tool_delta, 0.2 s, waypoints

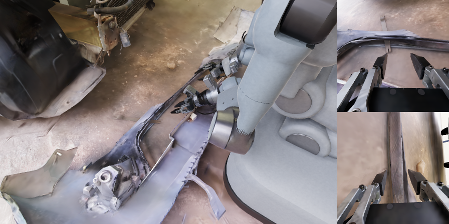R 165 933 1051, -82 56 14, -48 -80 37, 45. L 28 877 756, -78 61 15, 34 21 92, 47. Camera 954, 0 76 64, 100 0 0

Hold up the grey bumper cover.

R502501504500500500499 L500500500500500500501
